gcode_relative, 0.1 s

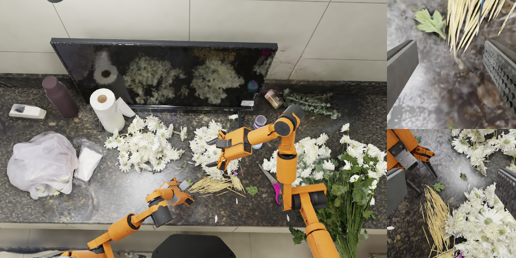R 444 -21 262, 1 58 -82, 100 -3 -1, 72. L 372 51 24, 28 -30 -91, -74 -67 -1, 56. Camera 74 38 1315, 40 0 -91, 4 -100 2

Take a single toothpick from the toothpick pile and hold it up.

T1 G91 G1 X0.0 Y0.0 Z0.0 A0.0 B0.0 C0.0 S67.9
T2 G91 G1 X-0.7 Y-1.2 Z-0.2 A-0.1 B0.1 C0.1 S48.1
